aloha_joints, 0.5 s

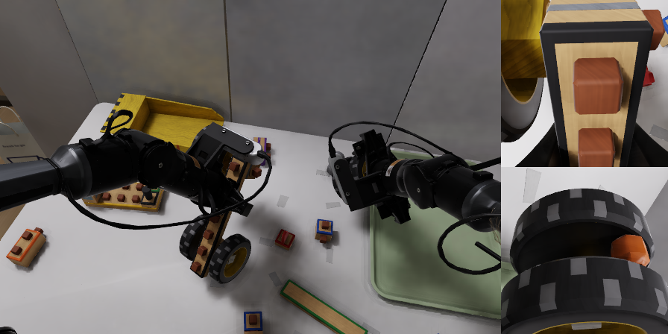R joints 23 106 -68 -10 17 -97, 442 -128 133, 59 22 -78, 60 53 60, 90. L joints -28 89 -54 -13 28 6, 325 108 161, 41 -34 -85, -44 -88 14, 31. Camera -20 -9 693, 61 14 -78, 22 -97 0
[-0.491, 1.552, -0.949, -0.226, 0.490, 0.109, 0.31, 0.397, 1.850, -1.185, -0.168, 0.294, -1.693, 0.90]

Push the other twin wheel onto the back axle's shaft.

[-0.491, 1.552, -0.949, -0.226, 0.490, 0.109, 0.00, 0.536, 1.732, -0.963, -0.014, -0.029, -1.565, 0.49]
